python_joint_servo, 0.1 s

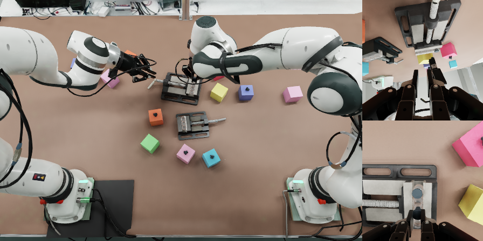R joints 29 37 17 -93 -7 130 58, 485 -29 101, -5 7 -100, -18 -98 -6, 15. L joints -8 11 -19 -131 -74 138 -40, 470 163 173, -1 -76 -65, 97 -18 19, 16. Camera -85 24 1035, 36 1 -93, 0 -100 -1
right.servo_j([0.513, 0.649, 0.301, -1.623, -0.118, 2.267, 1.010])
right.gripper.move(0.015)
left.servo_j([-0.131, 0.199, -0.327, -2.285, -1.294, 2.405, -0.690])
left.gripper.move(0.016)

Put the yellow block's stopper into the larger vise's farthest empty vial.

right.servo_j([0.527, 0.673, 0.290, -1.610, -0.130, 2.282, 1.031])
left.servo_j([-0.219, 0.203, -0.325, -2.246, -1.014, 2.548, -0.959])
left.gripper.move(0.006)
